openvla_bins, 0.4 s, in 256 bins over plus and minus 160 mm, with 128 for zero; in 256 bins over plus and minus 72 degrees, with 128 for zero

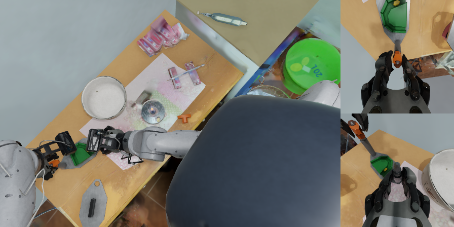R -269 89 941, -90 -3 43, 12 -97 19, 23. L -387 170 876, 0 19 98, 52 84 -17, 21. Camera 1087, 0 -20 -98

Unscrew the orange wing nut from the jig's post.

128 128 128 128 128 128 36 128 128 127 129 117 72 0
